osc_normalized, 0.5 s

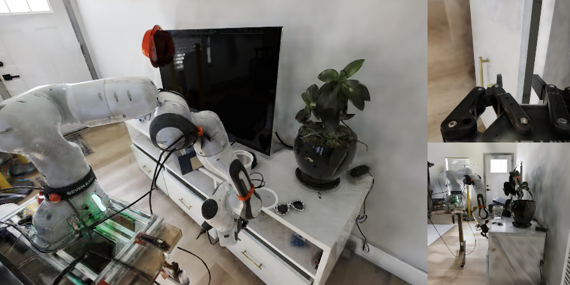R 356 -390 295, 45 -15 -88, 83 -29 48, 50. Camera -203 -629 1168, 73 45 -52, 48 -88 -9

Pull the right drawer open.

[0.037, -0.015, -0.079, 0.000, 0.000, 0.000, -0.14]
